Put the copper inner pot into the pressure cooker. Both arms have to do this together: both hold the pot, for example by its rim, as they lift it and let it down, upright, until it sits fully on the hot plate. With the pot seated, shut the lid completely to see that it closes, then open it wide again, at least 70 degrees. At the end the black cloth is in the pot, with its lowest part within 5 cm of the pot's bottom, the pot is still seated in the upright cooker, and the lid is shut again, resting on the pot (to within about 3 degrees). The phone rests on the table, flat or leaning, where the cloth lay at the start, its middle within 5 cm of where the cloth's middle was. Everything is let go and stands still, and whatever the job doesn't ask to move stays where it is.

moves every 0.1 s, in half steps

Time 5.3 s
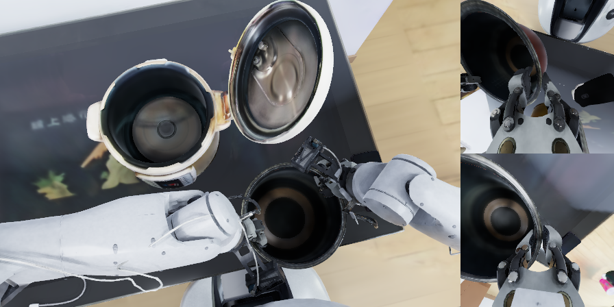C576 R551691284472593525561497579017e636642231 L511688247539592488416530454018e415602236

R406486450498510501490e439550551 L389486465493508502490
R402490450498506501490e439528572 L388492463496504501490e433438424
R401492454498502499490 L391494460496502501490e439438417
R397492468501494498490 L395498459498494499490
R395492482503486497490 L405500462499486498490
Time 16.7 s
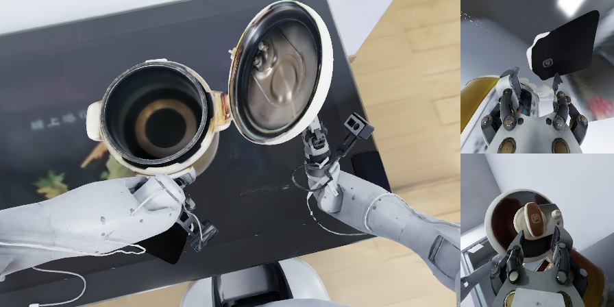C576 R539660320466432565488572568062e613659239 L465714264500600500430500429065e419592240

R492478512510504503522 L504530499500496500508
R489466522509504505510 L503546497500494500500
R486462527508502502500 L503552497
R485462529506502502500 L501552496499496502500e517534513
R488466528e488500511 L501546498
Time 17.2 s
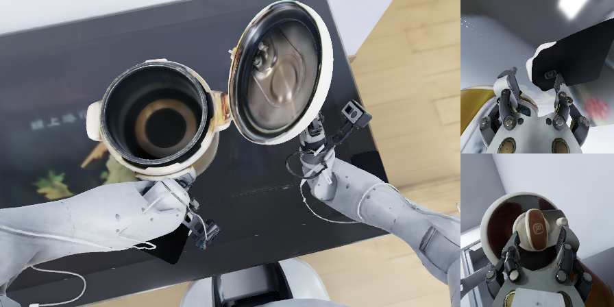C576 R537652326469428562488567573077e609659243 L466724264500600500432500426069e422599242

R488474519e492500506 L499536498
R494480515 L498530499
R494490507 L498516499
R497494503 L498510499
L497508497
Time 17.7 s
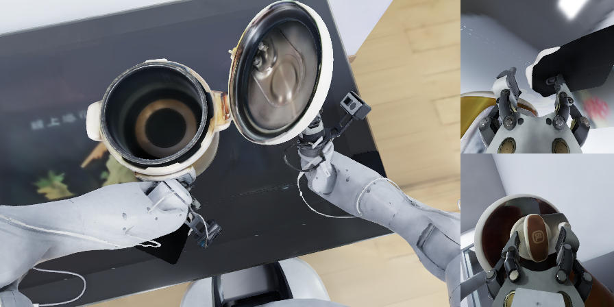C576 R535649329469427562488567573077e608659244 L466728264500600500433500426071e423602243

L497508497
L497508497
L497508497
L497508497
L497508497
L497508497
L497508497
L497508497
L497508497
L497508497
R501498496500500500460 L497508497500500500460
R502496492500500500460 L497506497500500500460
R504500495500500500467 L498504499501498498460
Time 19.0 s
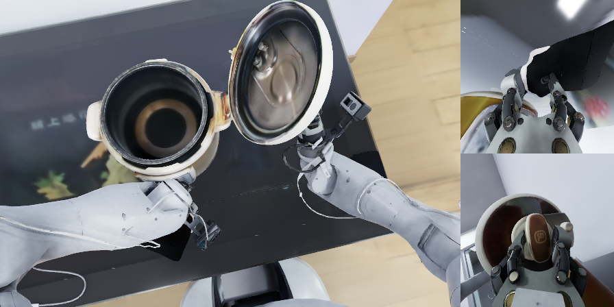C576 R535648328469427561488567573052e609659244 L466727264500600500432500427040e423601243

R502504499500500500481 L496506501501498498460
R502502499500500500481 L493504496500498500465
R502502499500500500481 L493502496500498500475
R488484499502500486490 L493482496500494500476
R476464497504500472490 L493464494500490500479
